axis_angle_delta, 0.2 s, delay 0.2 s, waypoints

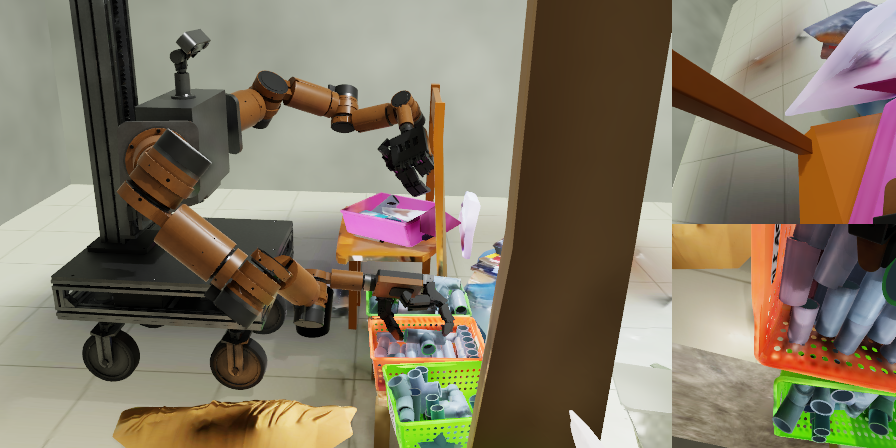R 610 -305 112, 9 -48 -87, -89 36 -29, 93, tips -89 -60 159, -145 -171 142, -108 -179 148, -37 -90 42, -19 -109 35. L 601 297 342, 29 46 -84, 63 -75 -19, 57, tips -96 73 150, -108 132 156, -83 148 151, -37 90 43, -18 109 35. Camera 568 -1835 973, -10 93 -34, 99 11 0

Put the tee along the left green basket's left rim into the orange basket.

right position: 0.0 0.0 -0.3; rotation: -0.78 -0.47 -0.41 0.7; gripper: 12.1; thumb: -0.3 0.2 0.1; index: -1.0 -1.1 -0.3; middle: -1.8 -2.0 -0.6; ring: 0.0 0.0 0.0; little: 0.0 0.0 -0.1
left position: 0.0 0.0 0.0; gripper: 5.6; thumb: 0.0 0.0 0.0; index: 0.0 0.0 0.0; ring: -0.1 0.1 -0.1; little: 0.0 0.0 -0.1
